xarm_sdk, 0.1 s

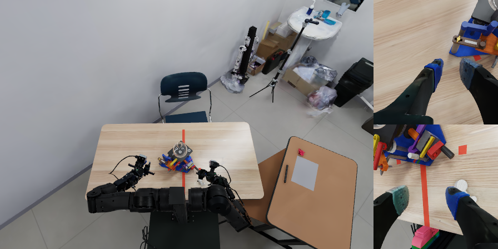R 218 -120 150, 50 42 -75, -6 -86 -51, 41. L 268 217 207, 72 -27 -64, -36 -93 -1, 20. Camera -172 -30 1359, 53 0 -85, -1 -100 -1
right.set_servo_cartesian([218.3, -119.6, 149.7, -145.7, -24.0, -19.4])
right.set_gripper_position(369)
left.set_servo_cartesian([268.4, 216.9, 206.8, -179.5, -50.4, -21.3])
left.set_gripper_position(185)

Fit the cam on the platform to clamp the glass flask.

right.set_servo_cartesian([201.1, -136.5, 130.9, -145.5, -18.7, -22.3])
right.set_gripper_position(361)
left.set_servo_cartesian([268.4, 216.7, 206.8, -179.6, -50.5, -21.3])
